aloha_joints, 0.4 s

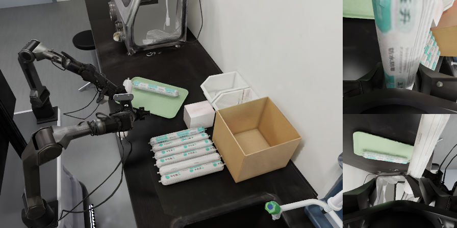R joints 14 110 -91 58 58 -86, 422 -31 225, 23 80 -55, -97 26 -4, 67. L joints -24 95 -63 -10 15 117, 418 105 171, 65 -33 -68, 46 -55 70, 40. Camera 336 -886 1039, 21 68 -70, 96 -29 0
[-0.422, 1.654, -1.095, -0.171, 0.270, 2.051, 0.45, 0.248, 1.926, -1.592, 1.013, 1.007, -1.510, 0.76]

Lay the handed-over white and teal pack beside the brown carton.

[-0.418, 1.625, -1.119, -0.194, 0.185, 2.070, 0.30, 0.249, 1.954, -1.583, 1.062, 1.065, -1.524, 0.77]
